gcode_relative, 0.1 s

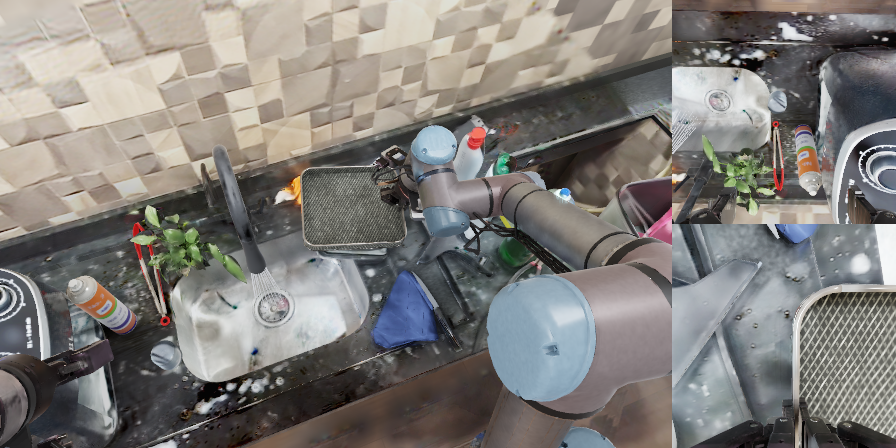R 617 -276 98, 22 -1 -98, 28 96 5, 6. L 373 370 421, 48 0 -88, -1 100 0, 87. Camera 116 80 1025, 47 -17 -86, -34 -94 0

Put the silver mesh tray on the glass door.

T1 G91 G1 X-0.5 Y0.5 Z-3.9 A0.0 B0.0 C0.0 S0.0
